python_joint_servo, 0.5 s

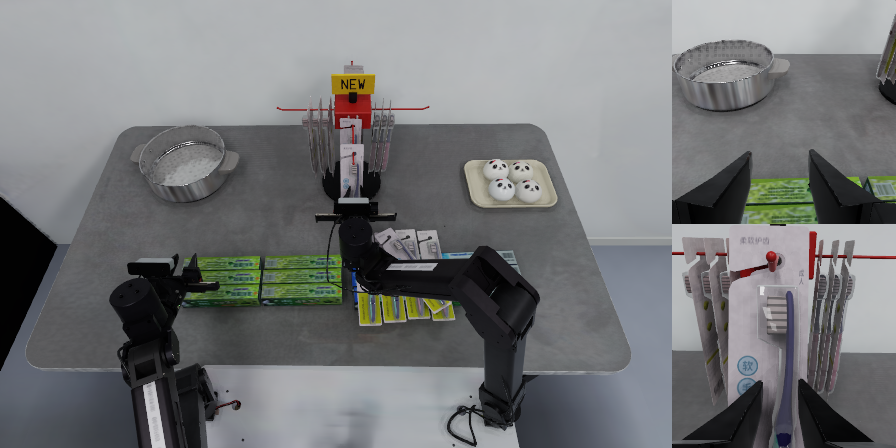R joints 51 108 59 47 50 2, 419 -13 202, 100 0 -5, 0 -100 0, 21. L joints 22 21 28 -27 21 7, 236 329 208, 94 0 -35, 1 -100 0, 33. Camera -153 3 918, 56 3 -83, 2 -100 -2
right.servo_j([0.890, 1.882, 1.025, 0.818, 0.870, 0.030])
right.gripper.move(0.021)
left.servo_j([0.392, 0.362, 0.486, -0.468, 0.362, 0.125])
left.gripper.move(0.033)

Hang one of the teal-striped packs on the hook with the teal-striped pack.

right.servo_j([0.782, 2.013, 1.202, 0.780, 0.752, 0.018])
right.gripper.move(0.000)
left.gripper.move(0.034)
